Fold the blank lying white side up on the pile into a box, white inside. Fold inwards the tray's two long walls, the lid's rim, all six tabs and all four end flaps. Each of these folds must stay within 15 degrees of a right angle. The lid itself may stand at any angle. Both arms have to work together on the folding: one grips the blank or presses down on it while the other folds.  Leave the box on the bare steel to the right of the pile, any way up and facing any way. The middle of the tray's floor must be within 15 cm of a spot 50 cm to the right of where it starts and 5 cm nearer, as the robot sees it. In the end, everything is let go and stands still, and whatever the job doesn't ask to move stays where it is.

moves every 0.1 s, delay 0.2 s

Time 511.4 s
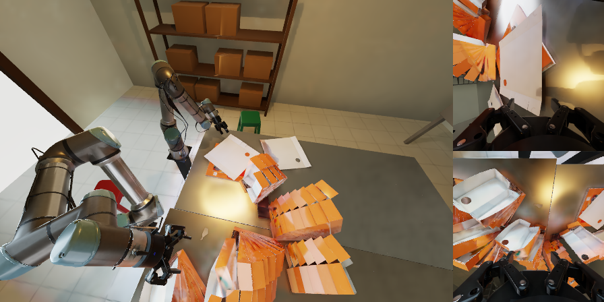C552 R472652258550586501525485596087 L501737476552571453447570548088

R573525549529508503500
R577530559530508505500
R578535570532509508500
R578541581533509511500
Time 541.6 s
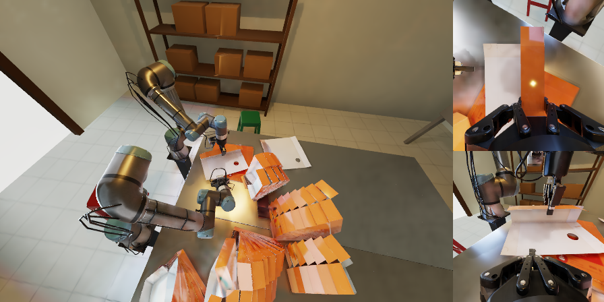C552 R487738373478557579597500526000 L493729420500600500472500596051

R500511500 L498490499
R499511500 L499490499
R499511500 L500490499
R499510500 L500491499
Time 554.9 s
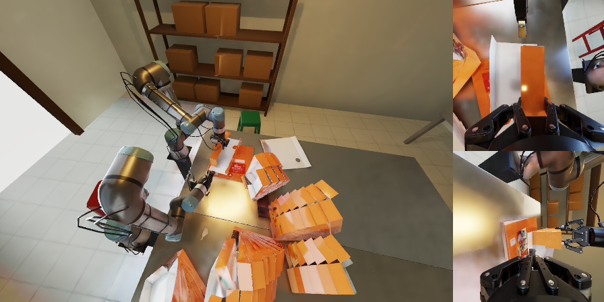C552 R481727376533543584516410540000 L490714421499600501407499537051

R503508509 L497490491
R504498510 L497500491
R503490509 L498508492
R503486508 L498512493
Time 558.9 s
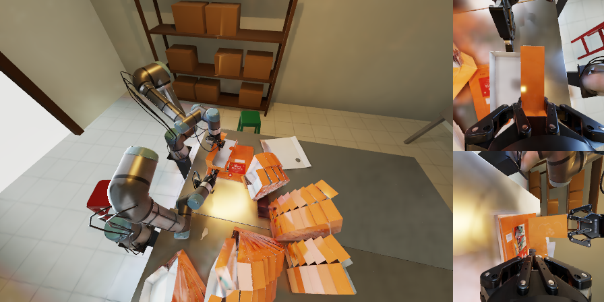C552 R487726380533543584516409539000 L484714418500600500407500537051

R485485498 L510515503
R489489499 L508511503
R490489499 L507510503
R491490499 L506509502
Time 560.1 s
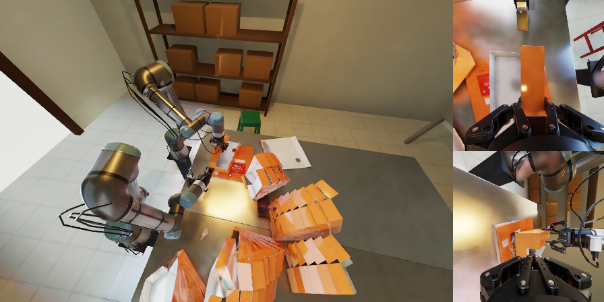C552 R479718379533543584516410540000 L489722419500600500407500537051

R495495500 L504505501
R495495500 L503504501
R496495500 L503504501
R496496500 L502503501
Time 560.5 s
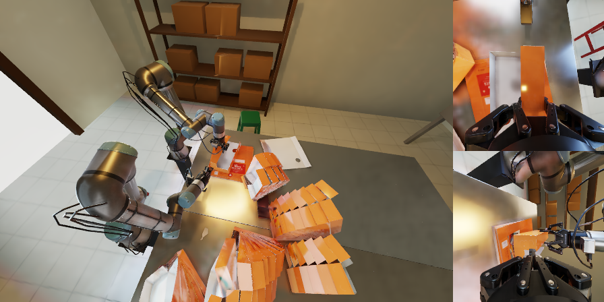C552 R478716379533543584516410540000 L490724419500600500407500537051

R497496500 L502503501
R497496500 L502503501
R497496500 L502503501
R497496500 L502503501
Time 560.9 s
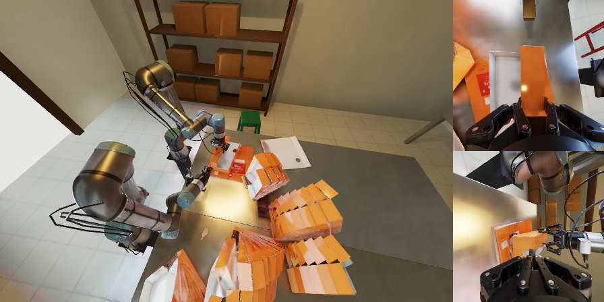C552 R477716378533543584516410540000 L491724420500600500407500537051

R496497500 L502503501
R496497500 L502503501
R496497500 L502503501
R497497500 L503503501
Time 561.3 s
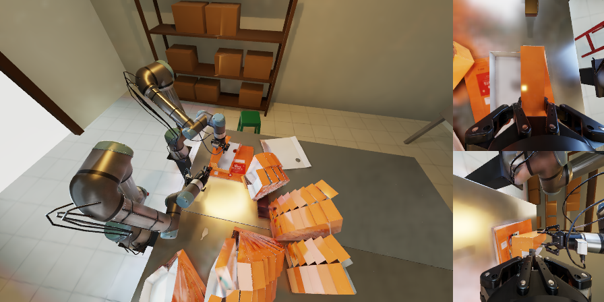C552 R477715378533543584516410540000 L491725420500600500407500537051

R497497500 L502503501
R498497500 L502502501
R498498500
hold
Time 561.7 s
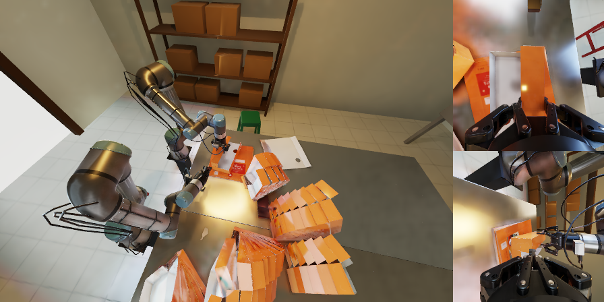C552 R476714378533543584516410540000 L492726420500600500407500537051

hold
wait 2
L500500500500476500490
L500500500500453500490
L500500500500430500490
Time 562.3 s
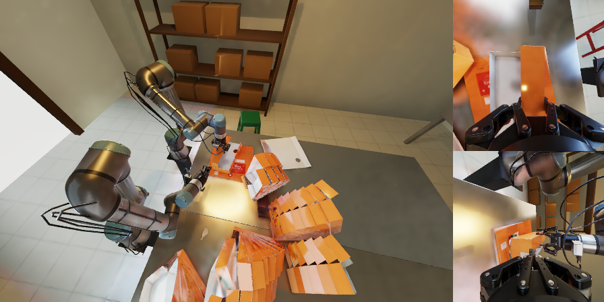C552 R476714378533542584516409539000 L492726420500600500406500535051

L500500500500416500490
L500500500500408500490
L500500500500404500490
L500500500500401500490
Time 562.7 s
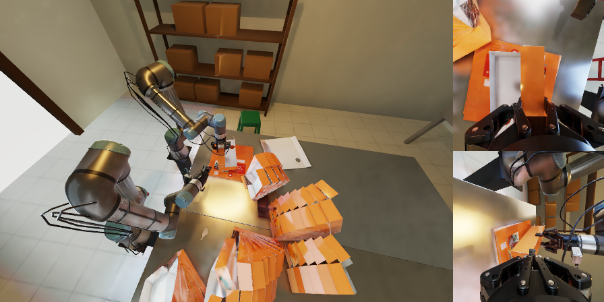C552 R476714378533542584516409539000 L492726420500600500402500479051

L500500500500398500490
L500499499500395500490
L500499499500391500490
L499499499500388500490
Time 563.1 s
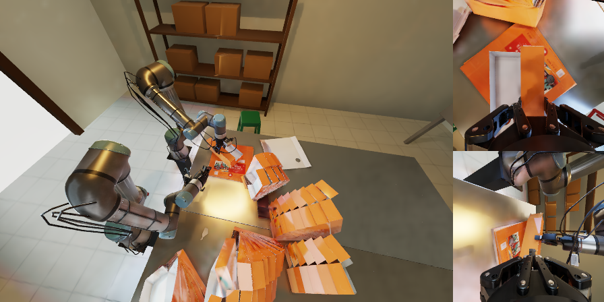C552 R476714378533542584516409539000 L492726420500600500440500420051

L499499499500385500490
L499499499500381500490
L500500499500378500490
L500499500500375500490
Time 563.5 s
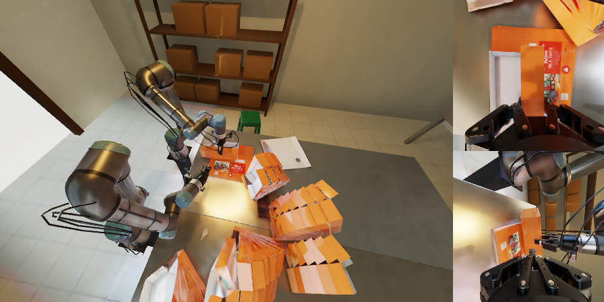C552 R476714378533542584516409539000 L492726420500600500506500400051

L500499500500371500490
L500499500500392500490
L500499499500412500490
L500499499500433500490
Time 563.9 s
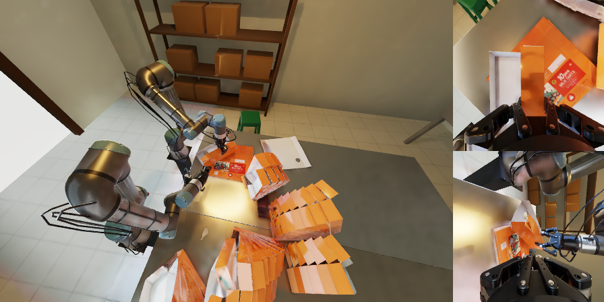C552 R476714378533542584516409539000 L492726420500600500563500423051

L500499499500453500490
L500500499500472500490
L500500500500486500490
L500500500500493500490
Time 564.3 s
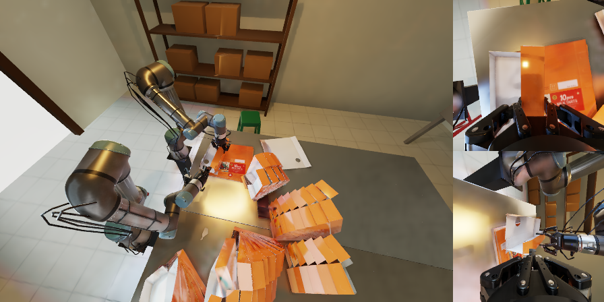C552 R476714378533542584516409539000 L492726420500600500596500470051

hold
hold
hold
hold
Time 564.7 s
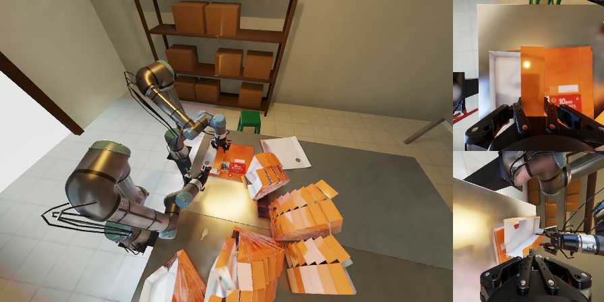C552 R476714378533542584516409539000 L492726420500600500598500479051

hold
hold
R503501502500494500500 L497498497
R507502505500489500500 L493497495
R509503507500485500500 L490496493
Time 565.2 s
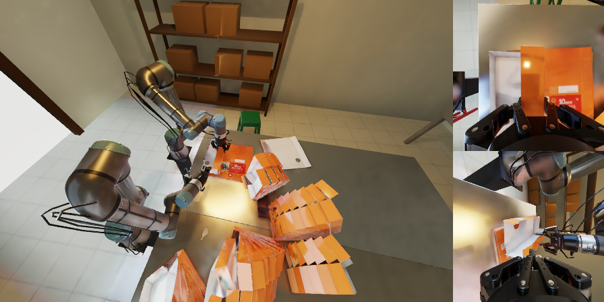C552 R476714378533543584516409540000 L492726420500600500598500480051

R511503508500482500500 L487495492
R509507507500486500500 L490492493
R506511506501490500500 L493488494
R503513506501494500500 L496485493
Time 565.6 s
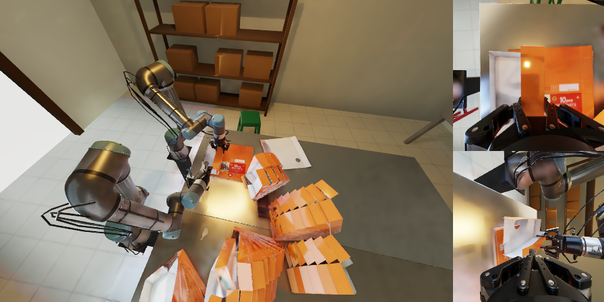C552 R478715380522543588511410542000 L489725418500600500598500480051

R502516507 L498483492
R501517511 L499482489
R501517514 L499482486
R501513512 L499486488
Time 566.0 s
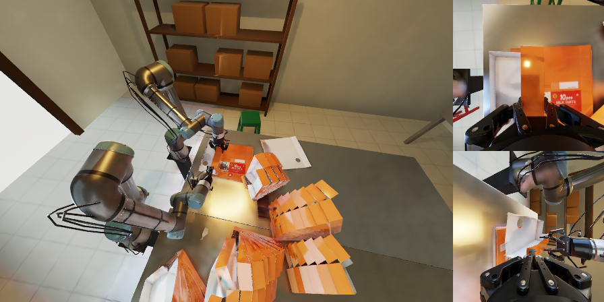C552 R479718381518542589509409541000 L488722417500600500598500480051

R501509509 L499490491
R500505505 L499494494
R500503497 L500496503
R499502490 L501497510
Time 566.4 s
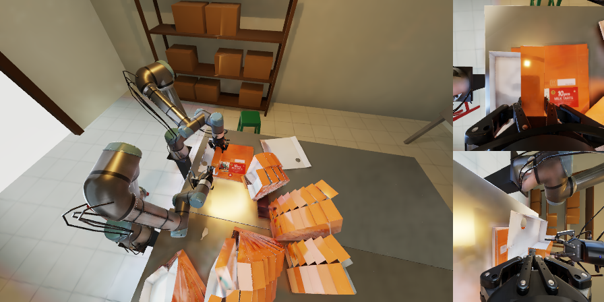C552 R479721384517542589509409541000 L488719414500600500598500480051

R498502483 L501498517
R498502479 L502499522
R498501478 L502499523
R504502483 L496499519
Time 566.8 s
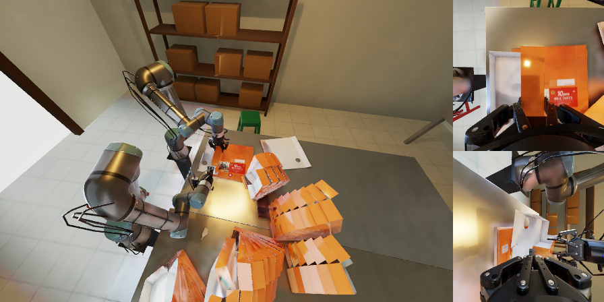C552 R479722382517542589509409541000 L488718416500600500598500480051

R510502487 L489499515
R516502491 L483500511
R520502494 L479500509
R518502496 L482500506
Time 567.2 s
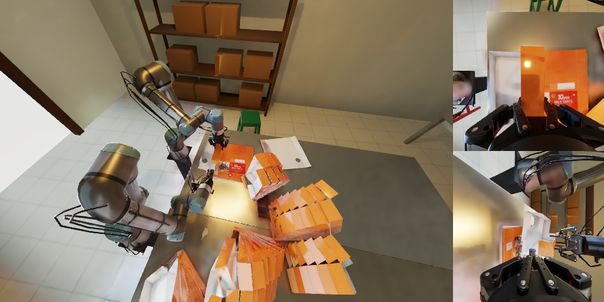C552 R480722378517542589509409541000 L488717420500600500598500480051

R514502502 L485501500
R510501508 L490501494
R501500510 L498502492
R493499511 L506503491
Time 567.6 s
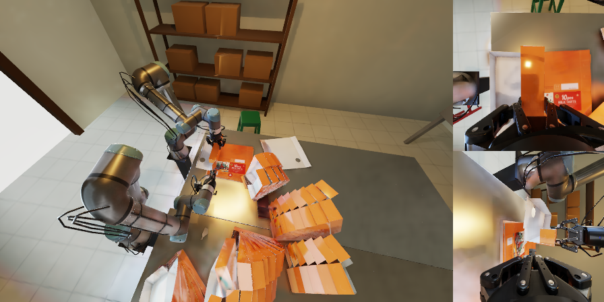C552 R484723377517542589509409541000 L483716421500600500598500480051

R489499511 L510503491
R487499512 L513503490
R487499513 L513503489
R488499514 L512503488
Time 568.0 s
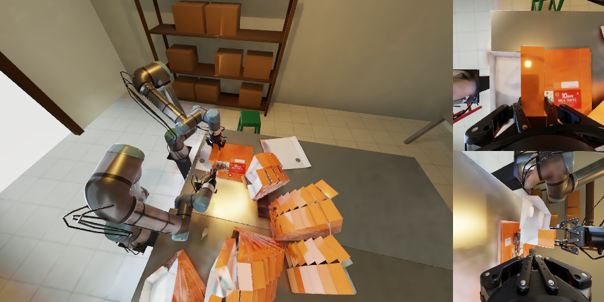C552 R483723379517542589508409541000 L484717419500600500598500480051

R488499513 L512503488
R488500512 L511503488
R491500509 L509503492
R493500506 L506503495
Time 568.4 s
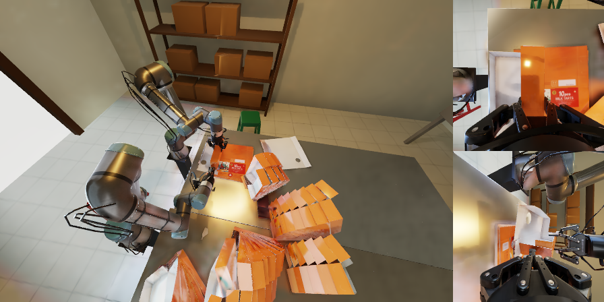C552 R481722382517542589508409541000 L487717416500600500598500480051

R494502499 L505500502
R494504494 L505498508
R493506489 L506496512
R494506487 L506496515
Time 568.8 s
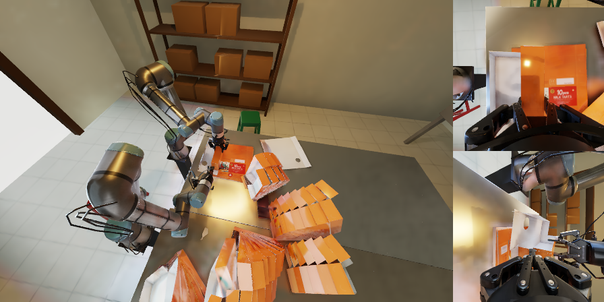C552 R479723384517542589509409541000 L488717414500600500598500480051

R494506486 L506496515
R494505487 L506496515
R494505488 L505497514
R495504489 L505497513
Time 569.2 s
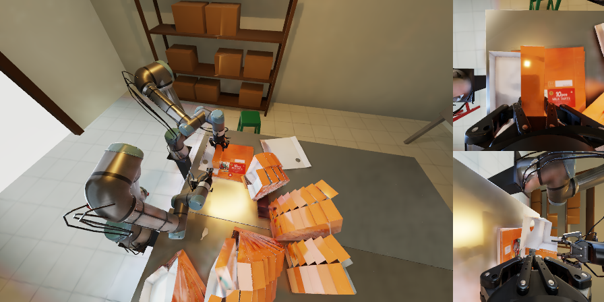C552 R477724381517542589509409541000 L490716417500600500598500480051

R496503492 L504498510
R497504495 L503497507
R498505497 L502496505
R498506499 L501496503
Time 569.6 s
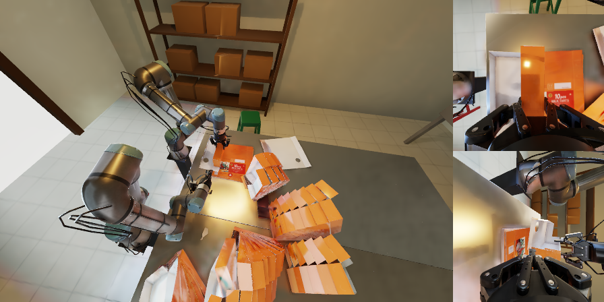C552 R476725379517542589509409541000 L491715419500600500598500480051

R499507499 L501495502
R499507500 L501495502
R499507500 L501495501
R499506500 L501495501
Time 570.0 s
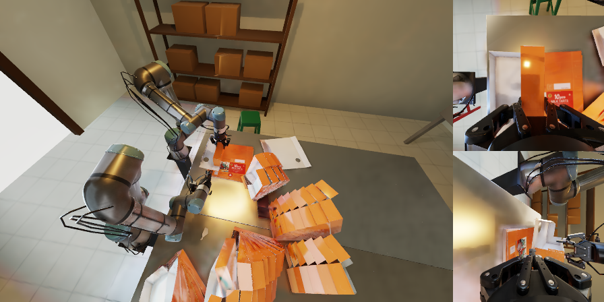C552 R476726378517542589508409541000 L491713420500600500598500480051

R499506500 L500496501
R499505500 L500496501
R499505501 L500497501
R499504501 L500497501
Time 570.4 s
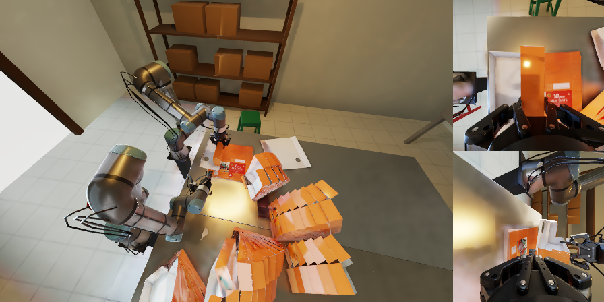C552 R476728378517542589508409541000 L491712420500600500598500480051

R499504501 L501497501
R499504501 L501497501
R499505501 L501497501
R499505501 L500497501
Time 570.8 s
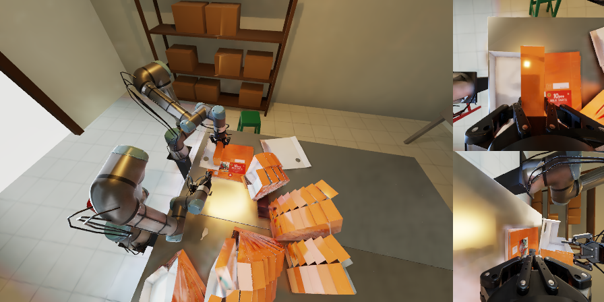C552 R476729378517542589508409541000 L491711420500600500598500480051

R499505500 L500497501
R499504500 L500497501
R499504500 L500498501
R499503500
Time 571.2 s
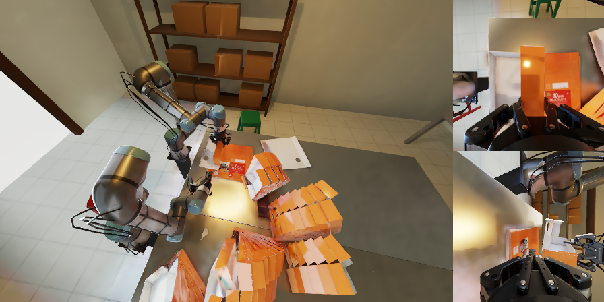C552 R476730378517542589508409541000 L491710420500600500598500480051

R499502500
hold
hold
hold
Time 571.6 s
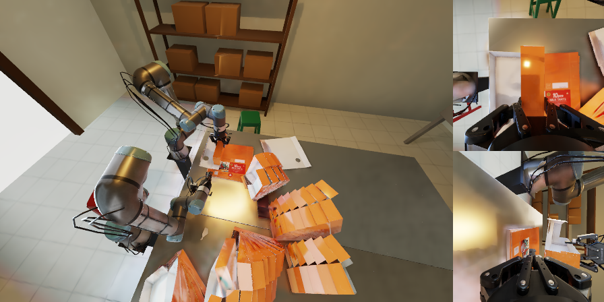C552 R476731378517542589508409541000 L491709420500600500598500480051

hold
R501499505 L500502497
R502498509 L498503492
R502492509 L498508492
R503487508 L497513492
R503484507 L497516492
R503482507 L497517493
R504484511 L497516489
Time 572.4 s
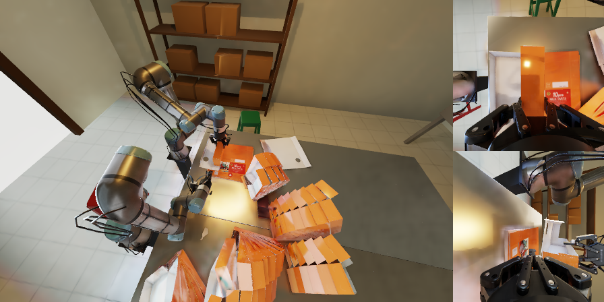C552 R476729380517542589509409541000 L491711418500600500598500480051

R504486515 L496514485
R504489514 L496511485
R503492511 L497507488
R503495507 L498504492
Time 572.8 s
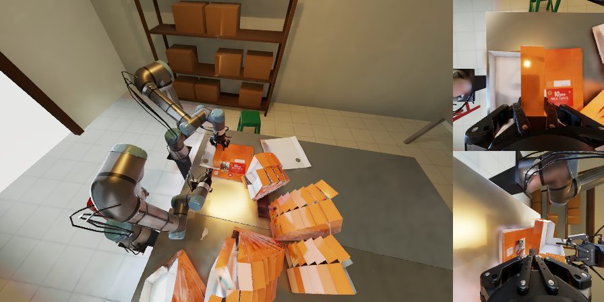C552 R477725383517542589509409541000 L490715416500600500598500480051

R497498501 L504501499
R492501496 L509499504
R487503492 L514497508
R483504489 L517495510
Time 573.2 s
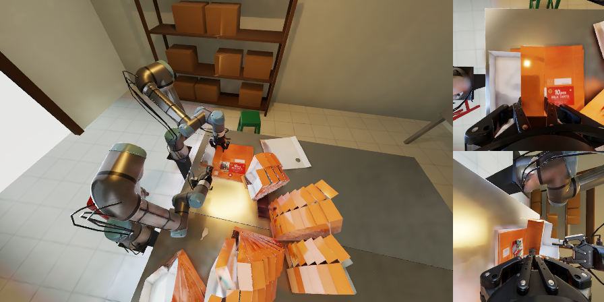C552 R477725384517542589509409541000 L490716414500600500598500480051

R481505487 L519494511
R481505487 L520494512
R481505487 L519494512
R480502492 L520497508
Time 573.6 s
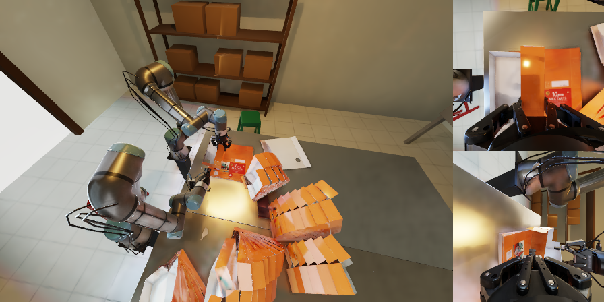C552 R473726382517542589509409541000 L494714417500600500598500480051

R479500497 L521499503
R478498501 L522501499
R478497503 L524502496
R482496504 L520502495
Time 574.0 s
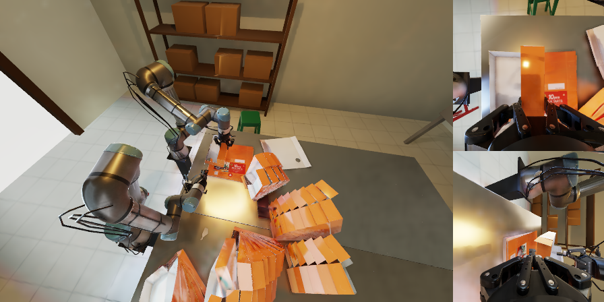C552 R468727380517542589509409541000 L499714419500600500598500480051

R488497508 L513502491
R494498512 L507501488
R503500510 L497499490
R510502507 L490498492
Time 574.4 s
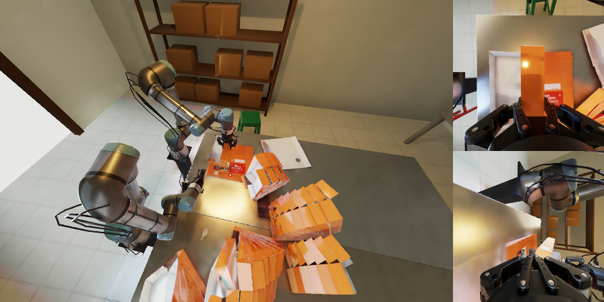C552 R464726381517542589508409541000 L503714417500600500598500480051

R515502506 L486497493
R517503505 L483497494
R517502507 L483497492
R516502508 L484497491
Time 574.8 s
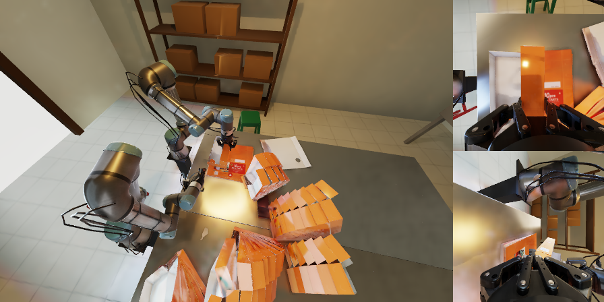C552 R465726383517542589509409541000 L502714416500600500598500480051

R516502508 L484498491
R515502508 L485498492
R512502506 L488499494
R508501504 L492499496
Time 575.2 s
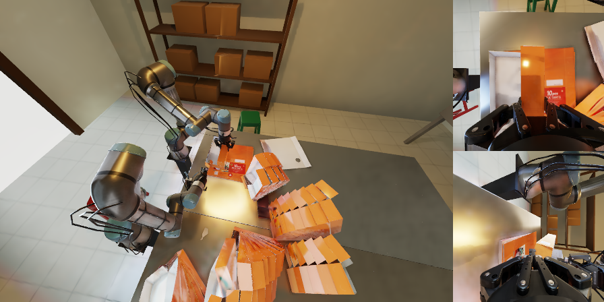C552 R469727385517542589509409541000 L498713413500600500598500480051

R507498498 L492502502
R507496493 L492504506
R508494490 L492506510
R509492488 L492507511
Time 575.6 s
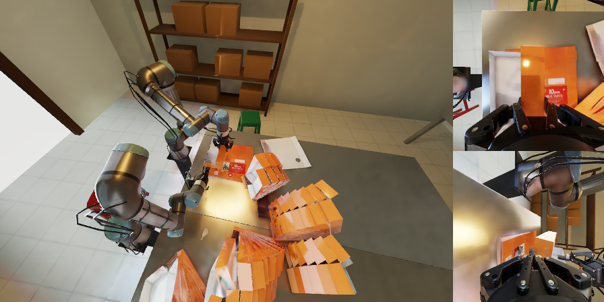C552 R471727385517542589509409541000 L496713413500600500598500480051

R509492488 L492507512
R509492489 L493506511
R507493490 L494505509
R507493491 L494505508
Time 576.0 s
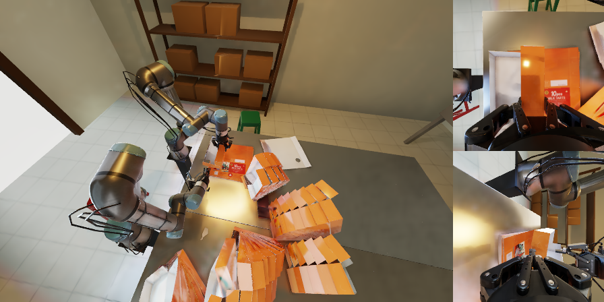C552 R473726383517542589509409541000 L494715416500600500598500480051

R506494492 L494504508
R506494492 L495504507
R506495493 L495504507
R505495493 L496504506
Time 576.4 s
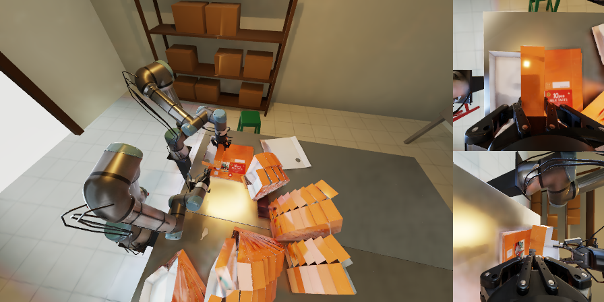C552 R474725381517542589509409541000 L493716418500600500598500480051

R505495494 L496503506
R505495495 L496503505
R504496495 L496503505
R504496496 L497503504
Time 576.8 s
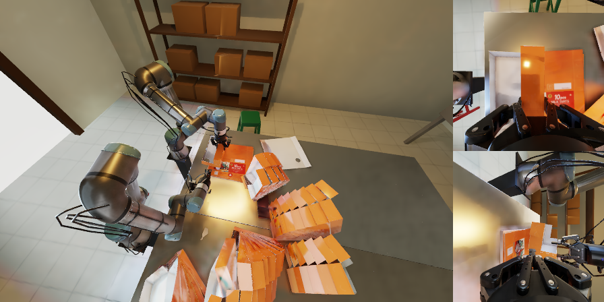C552 R475724379517542589509409541000 L492717419500600500598500480051

R504496496 L497502504
R504496496 L498502503
R504496496 L498502503
R503497496 L498502503
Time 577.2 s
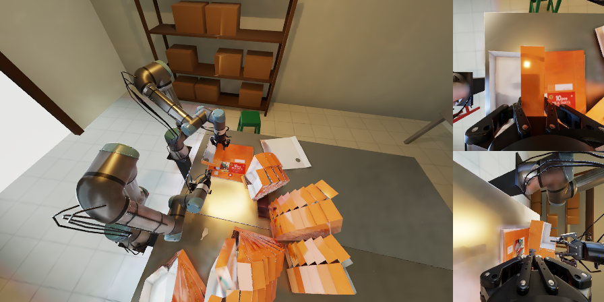C552 R476723378517542589509409541000 L491717420500600500598500480051

R503497496 L497502503
R503497497 L497502503
R503497497 L497502503
R503496497 L498502503
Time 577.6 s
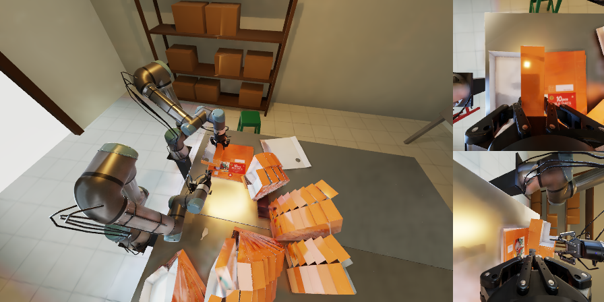C552 R476723377517542589509409541000 L490718421500600500598500480051

R503496497 L498502503
R503496496 L498502503
R503497497 L498501502
R503498498 L498501501
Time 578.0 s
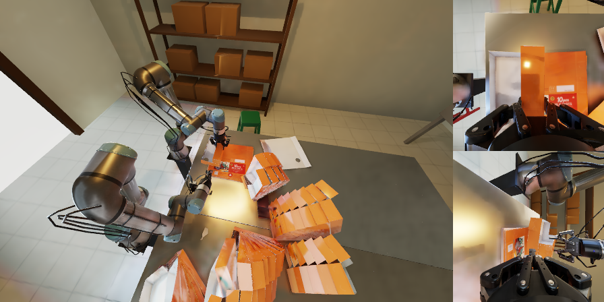C552 R477722377517542589509409541000 L490718422500600500598500480051

R502498499
R502498499
R501498500
R501498500
